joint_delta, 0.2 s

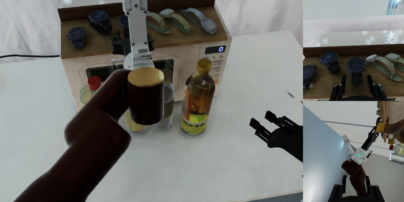R joints 9 57 -35 -86 125 35 61, 439 -208 260, 48 74 47, 29 37 -88, 41. L joints -62 12 55 -81 -69 32 60, 701 36 307, 95 0 -32, -1 -100 -3, 46. Camera 110 90 833, 59 -11 -80, -18 -98 0

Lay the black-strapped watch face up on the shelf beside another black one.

R500500500500500500500501 L503504489465483519530499
